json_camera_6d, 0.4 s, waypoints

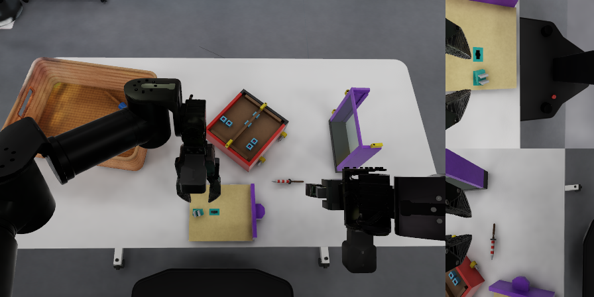R 226 91 742, -2 5 100, -100 1 -2, 25. L -58 127 809, -1 74 68, -100 -1 -1, 44. Camera 872, 2 -39 -92
{"right": {"position": [0.226, 0.091, 0.742], "rotation": [0.010, 0.999, -0.050, -1.000, 0.009, -0.023], "gripper": 0.025}, "left": {"position": [-0.058, 0.127, 0.809], "rotation": [0.004, 0.675, -0.737, -1.000, -0.007, -0.012], "gripper": 0.044}}

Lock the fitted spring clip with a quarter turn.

{"right": {"position": [0.226, 0.091, 0.742], "rotation": [0.005, 0.999, -0.049, -1.000, 0.004, -0.028], "gripper": 0.025}, "left": {"position": [-0.060, 0.124, 0.806], "rotation": [0.000, 0.684, -0.730, -1.000, -0.014, -0.013], "gripper": 0.046}}
